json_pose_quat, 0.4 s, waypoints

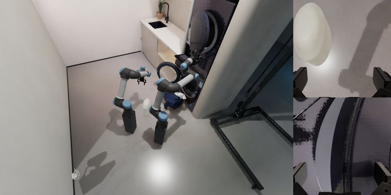R 713 -432 1165, 88 -42 23, 22 78 59, 85. L 580 300 499, -40 -7 -91, -17 99 0, 85. Camera -968 -424 2073, 62 25 -74, 38 -93 0
{"right": {"position": [0.713, -0.432, 1.165], "rotation": [0.780, 0.323, 0.530, 0.081], "gripper": 0.085}, "left": {"position": [0.580, 0.300, 0.499], "rotation": [0.208, 0.084, -0.974, 0.016], "gripper": 0.085}}

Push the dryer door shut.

{"right": {"position": [0.728, -0.459, 1.163], "rotation": [0.758, 0.348, 0.544, 0.091]}, "left": {"rotation": [0.207, 0.084, -0.975, 0.016]}}
